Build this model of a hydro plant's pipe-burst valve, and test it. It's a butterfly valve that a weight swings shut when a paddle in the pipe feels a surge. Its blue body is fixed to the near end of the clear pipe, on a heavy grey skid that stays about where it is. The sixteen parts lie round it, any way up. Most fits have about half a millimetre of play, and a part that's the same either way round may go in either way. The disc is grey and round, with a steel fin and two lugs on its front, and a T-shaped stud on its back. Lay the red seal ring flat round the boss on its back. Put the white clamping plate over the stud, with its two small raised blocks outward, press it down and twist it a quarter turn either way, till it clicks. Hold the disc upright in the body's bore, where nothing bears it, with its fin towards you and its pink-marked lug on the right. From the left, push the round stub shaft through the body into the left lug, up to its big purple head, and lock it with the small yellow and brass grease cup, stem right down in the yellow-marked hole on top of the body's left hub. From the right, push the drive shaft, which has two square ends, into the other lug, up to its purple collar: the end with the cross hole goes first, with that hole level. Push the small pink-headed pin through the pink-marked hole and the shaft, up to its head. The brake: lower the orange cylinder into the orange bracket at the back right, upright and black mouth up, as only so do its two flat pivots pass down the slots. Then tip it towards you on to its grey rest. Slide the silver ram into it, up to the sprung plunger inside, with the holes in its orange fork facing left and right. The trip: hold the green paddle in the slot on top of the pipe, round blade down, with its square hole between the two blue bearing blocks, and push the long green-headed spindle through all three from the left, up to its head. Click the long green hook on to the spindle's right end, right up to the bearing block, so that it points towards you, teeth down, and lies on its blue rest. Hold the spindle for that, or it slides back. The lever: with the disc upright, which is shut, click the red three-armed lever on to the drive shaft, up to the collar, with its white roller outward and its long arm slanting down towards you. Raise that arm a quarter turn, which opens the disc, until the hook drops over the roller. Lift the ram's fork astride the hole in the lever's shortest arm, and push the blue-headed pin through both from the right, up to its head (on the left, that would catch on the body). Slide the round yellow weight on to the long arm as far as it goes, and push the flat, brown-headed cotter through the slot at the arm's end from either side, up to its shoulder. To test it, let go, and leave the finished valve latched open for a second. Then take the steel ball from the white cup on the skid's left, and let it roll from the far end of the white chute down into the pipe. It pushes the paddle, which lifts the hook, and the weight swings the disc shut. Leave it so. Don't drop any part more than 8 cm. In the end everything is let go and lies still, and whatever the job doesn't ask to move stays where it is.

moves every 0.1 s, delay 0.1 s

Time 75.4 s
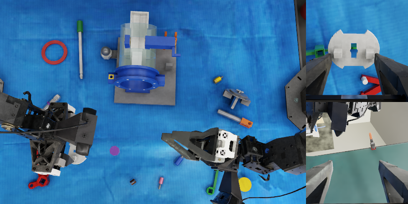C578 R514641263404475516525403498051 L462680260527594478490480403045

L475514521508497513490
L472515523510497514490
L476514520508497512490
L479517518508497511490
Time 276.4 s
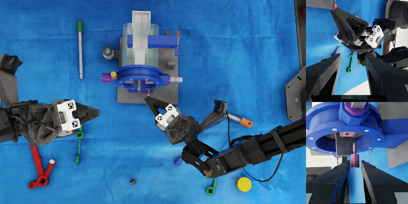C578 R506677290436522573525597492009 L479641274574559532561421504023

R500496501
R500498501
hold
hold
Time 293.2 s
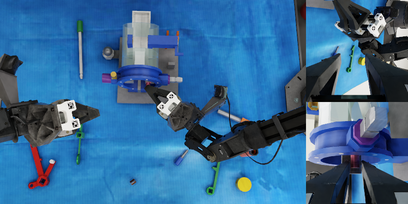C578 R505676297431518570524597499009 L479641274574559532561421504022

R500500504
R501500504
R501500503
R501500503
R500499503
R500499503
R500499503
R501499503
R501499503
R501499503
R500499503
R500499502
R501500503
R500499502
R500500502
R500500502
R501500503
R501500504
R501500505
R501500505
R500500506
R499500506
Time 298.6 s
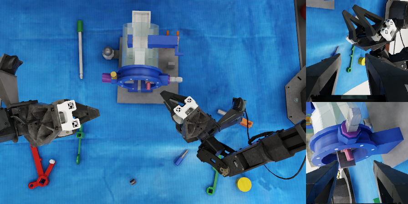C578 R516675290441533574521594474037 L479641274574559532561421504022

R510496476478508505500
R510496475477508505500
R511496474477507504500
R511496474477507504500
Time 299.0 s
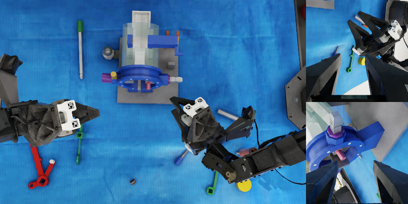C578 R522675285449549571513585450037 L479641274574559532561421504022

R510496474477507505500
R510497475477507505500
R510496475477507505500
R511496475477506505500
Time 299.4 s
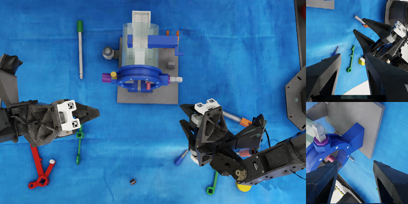C578 R527675280455565562503570429037 L479641274574559532561421504022

R512497476477507504500
R514499476478507504500
R514498477478507504500
R514498477478507504500
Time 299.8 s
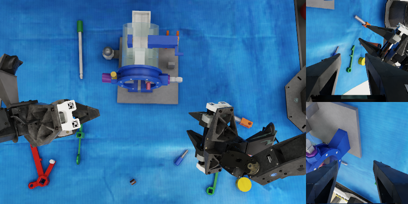C578 R532675274458577548491549413037 L479641274574559532561421504022

R513498477478507503500
R513498478478508503500
R513497479478509504500
R513498480478509504500
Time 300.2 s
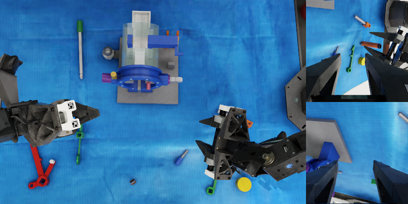C578 R537674269460586532480526405037 L479641274574559532561421504022

R512497481478509503500
R511497482478510503500
R510496482478511503500
R510497482478511503500
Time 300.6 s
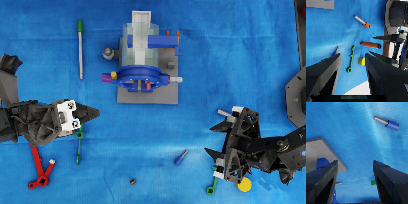C578 R542673264460590515468502405037 L479641274574559532561421504022

R510497482479511503500
R510497483479511503500
R509497482479511502500
R508497483478511502500
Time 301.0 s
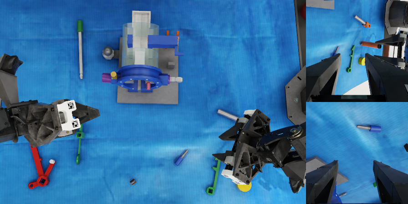C578 R546672260459591501458481411037 L479641274574559532561421504022

R507497483478512502500
R506496483478513502500
R505496483478513502500
R505496482478513501500
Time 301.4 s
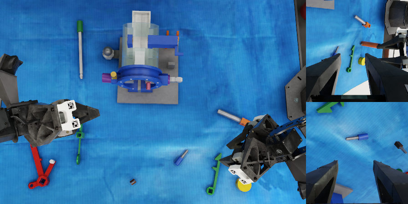C578 R550671255456589485447461425037 L479641274574559532561421504022

R504497483479513501500
R504498484479513501500
R503498484479514500500
R502498485479514500500
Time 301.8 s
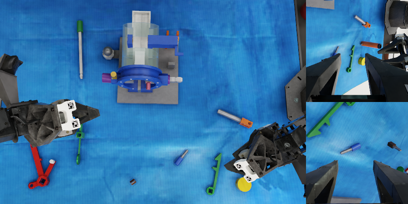C578 R553671251452582470437443447037 L479641274574559532561421504022

R502499485479514500500
R501498486479515500500
R500499487480516500500
R500500488481516500500
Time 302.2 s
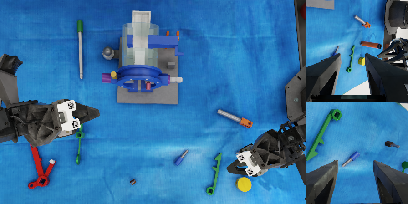C578 R554670248446574461430434473037 L479641274574559532561421504022

R500501490483516500500
R500501492484515500500
R500501494485516500500
R500503495485517499500
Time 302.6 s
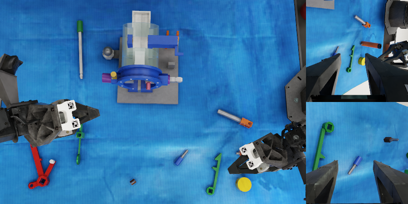C578 R554671246438566457427432500037 L479641274574559532561421504022

R501504497485519499500
R501505499486521499500
R503504501487521499500
R504504502488520500500
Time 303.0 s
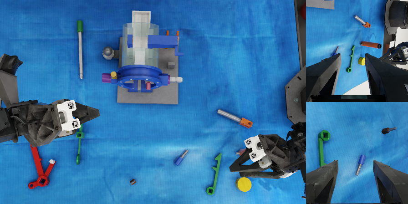C578 R555671246431560460429434524037 L479641274574559532561421504022

R503504501492514500500
R504503501493511500500
R505501501492512500500
R507500500492513501500
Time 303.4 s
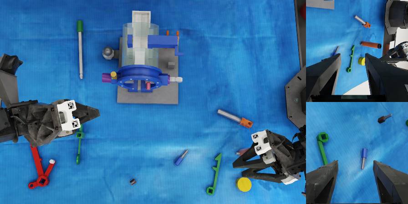C578 R556672247424555466435438544037 L479641274574559532561421504022

R504499499495509501500
R502501499498505500500
R499502500
R499502499
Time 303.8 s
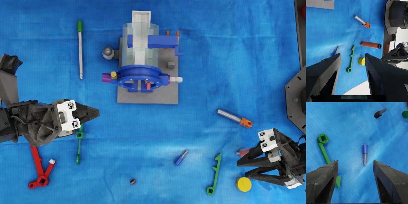C578 R558671247420553471441441555037 L479641274574559532561421504022

R499502498
R499501498
R499500498
R499499498
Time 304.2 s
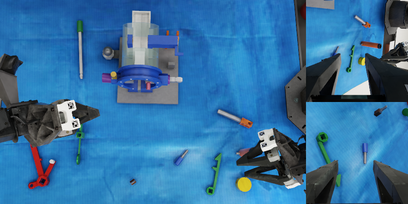C578 R558672247420553472441441555037 L479641274574559532561421504022

R499498498
R499498498
R499499498
R499498498
R500498498
hold
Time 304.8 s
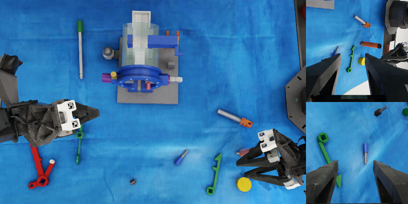C578 R558672247420553472441441555037 L479641274574559532561421504022

hold
hold
R505497501494506501500
R511496502490512501500
R517496503486515501500
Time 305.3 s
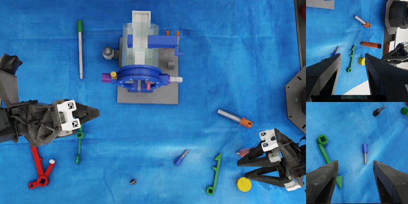C578 R559671247418551473444443561037 L479641274574559532561421504022

R521498506486516500500
R523502509486516499500
R523503510485515499500
R523507513485515498500
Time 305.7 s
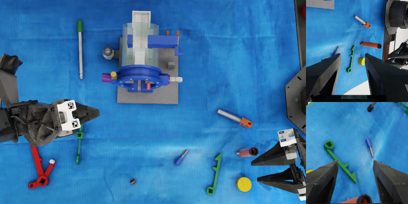C578 R566669246414546479458458580037 L479641274574559532561421504022

R523510514486515498500
R521514516487514498500
R519516517487514498500
R515519520488514497500
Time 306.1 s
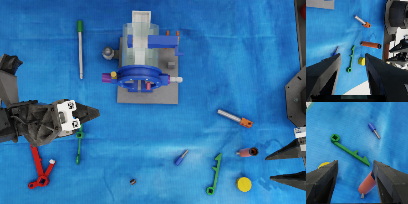C578 R574671249412545485473479594037 L479641274574559532561421504022

R511520520490512497500
R507518519493509498500
R504515518496507499500
R502513516498506499500
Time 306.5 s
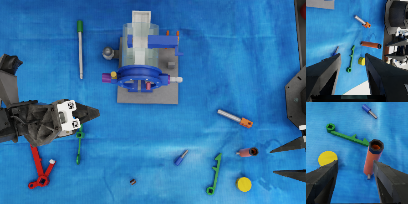C578 R578676253412547490486496599037 L479641274574559532561421504022

R501511515500505499500
R500510515500504499500
R500510514500503499500
R500510514500503499500
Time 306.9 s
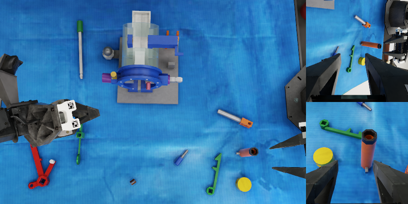C578 R579679255413548493493501600037 L479641274574559532561421504022

R500510513500503500500
R500508512
R499505511
R499503510
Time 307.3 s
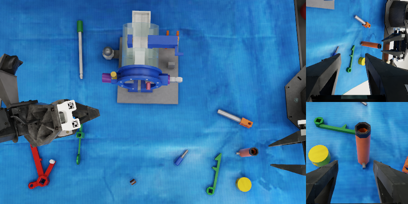C578 R579682257413549495496504600037 L479641274574559532561421504022

R499502509
R499502509
R499502508
R499502507
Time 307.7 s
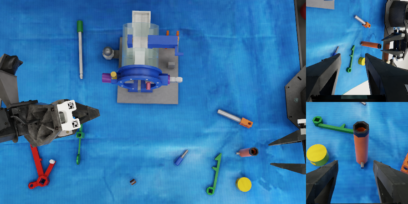C578 R579682257413549495496503600037 L479641274574559532561421504022

R499501505
R499500503
hold
hold
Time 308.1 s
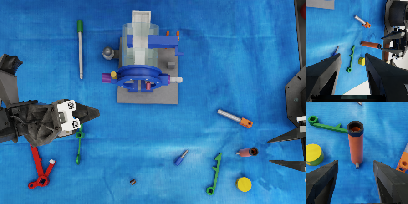C578 R579682259413548496496501600037 L479641274574559532561421504022

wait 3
R490505500
R483509500500499499500
R482510501
R484510501
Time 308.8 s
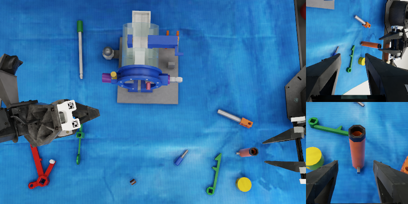C578 R575684258413549495495502600037 L479641274574559532561421504022

R486509500
R488508500
R490506500
R492505500
